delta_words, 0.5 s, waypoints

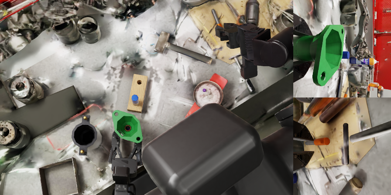R 271 1143 511, -20 79 58, -96 -4 -29, 22. L -62 1153 150, 6 26 96, 100 0 -6, 50. Camera 1203, 0 98 22, 100 0 0

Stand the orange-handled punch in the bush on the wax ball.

R right 6 down 7 away 8 tipaway 2 ccw 1 tipright 1 open 1 L left 1 down 2 near 1 tipaway 0 close 43
